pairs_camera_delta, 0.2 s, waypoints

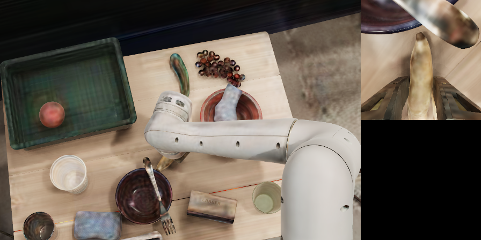R -19 87 1366, 0 34 94, -77 -60 22, 33. Camera 1331, 0 -34 -94

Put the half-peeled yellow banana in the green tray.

position x=+0 y=-3 z=-3 rotation rx=+0.0 ry=+0.0 rz=-0.1 grip=-33
